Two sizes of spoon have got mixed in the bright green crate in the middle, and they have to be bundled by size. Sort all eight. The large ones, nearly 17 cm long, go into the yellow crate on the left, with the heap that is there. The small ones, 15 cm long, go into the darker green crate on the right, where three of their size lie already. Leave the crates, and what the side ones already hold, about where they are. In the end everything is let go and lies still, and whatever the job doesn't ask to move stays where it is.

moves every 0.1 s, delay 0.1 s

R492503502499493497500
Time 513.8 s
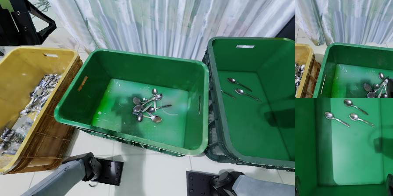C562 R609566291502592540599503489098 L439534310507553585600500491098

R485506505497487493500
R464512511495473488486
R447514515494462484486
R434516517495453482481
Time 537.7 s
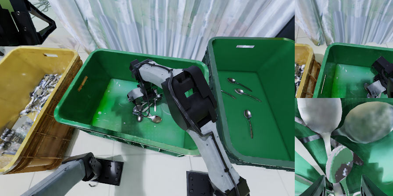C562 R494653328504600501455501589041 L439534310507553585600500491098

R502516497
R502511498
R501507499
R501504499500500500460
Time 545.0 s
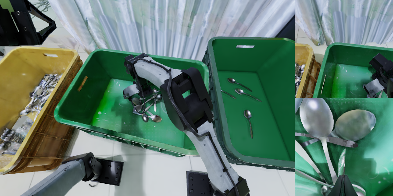C562 R489645330503600503454499589001 L439534310507553585600500491098

R504511495497500498500
R503511495497500498500
R503511496497500498500
R503511496497500498500
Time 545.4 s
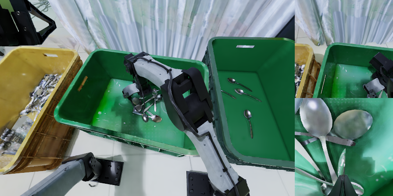C562 R489644330503600502454500589001 L439534310507553585600500491098

R502511497
R502511498
R502512498
R502513497
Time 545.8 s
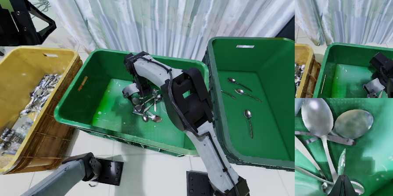C562 R489644329504600502454500589001 L439534310507553585600500491098

R502513497
R502513497
R502513497
R502513497
R502513497
R502513497
R502511498
R501507499
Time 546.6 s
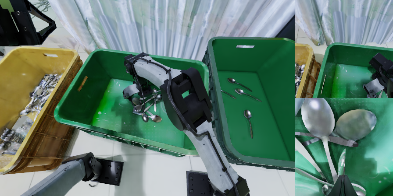C562 R490646329505600501454502589001 L439534310507553585600500491098

R500503500
hold
R500502500
R501503499
R501503499
R501503499
R501503499
R498508503502500501500
R496514507504500503500
R497518506504500503500
R498518504503500502500
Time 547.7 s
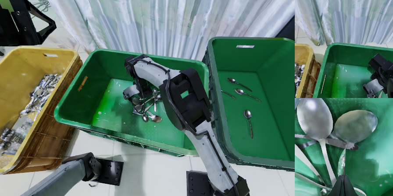C562 R490648329504600501454501589001 L439534310507553585600500491098

R497512507503500502500
R496508510504500503500
R496508509503500502500
R496508510503501502500
